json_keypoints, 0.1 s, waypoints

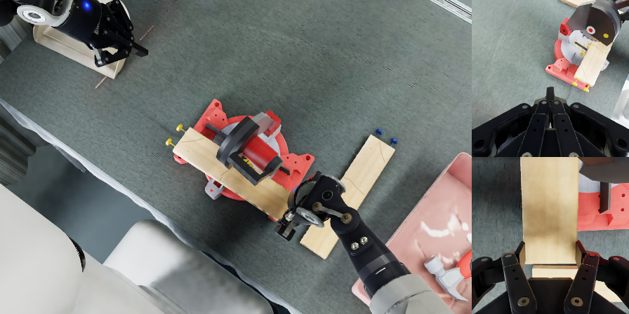R 367 -158 75, 0 18 -98, 100 -1 -1, 61. L 422 222 250, 29 -54 -79, -88 -48 0, 0. Camera 138 -179 1102, 24 16 -96, 56 -83 0
{"right": {"points": [367.8, -178.8, 192.8, 326.8, -157.6, 74.9, 407.6, -158.0, 74.5]}, "left": {"points": [386.7, 286.9, 344.5, 413.2, 216.9, 250.2, 430.7, 226.5, 250.1]}}

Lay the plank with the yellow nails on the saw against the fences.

{"right": {"points": [373.0, -172.7, 192.1, 352.9, -151.6, 74.1, 392.6, -151.8, 73.9]}, "left": {"points": [386.6, 287.0, 344.4, 413.0, 216.9, 250.0, 430.6, 226.5, 249.9]}}
